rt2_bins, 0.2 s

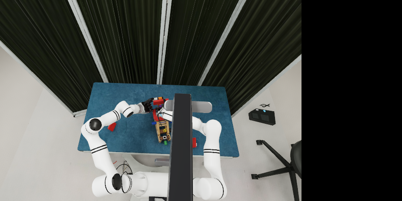R 526 -27 260, 100 -8 -6, -6 -2 -100, 43, tips -9 71 133, -8 135 140, -15 90 84, -33 89 79, -52 94 76. L 545 47 259, 66 -74 8, 20 7 -98, 17, tips -7 72 134, -5 114 140, 5 84 86, 23 85 82, 42 91 79. Camera -11 51 1268, 48 1 -88, 4 -100 1

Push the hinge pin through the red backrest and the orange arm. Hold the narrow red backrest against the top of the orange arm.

0 129 126 128 127 128 127 255 128 128 128 128 128 128 128 128 128 128 128 128 128 128 128 128 128 128 128 128 128 255 128 128 128 128 128 128 128 128 128 128 128 128 128 128 128
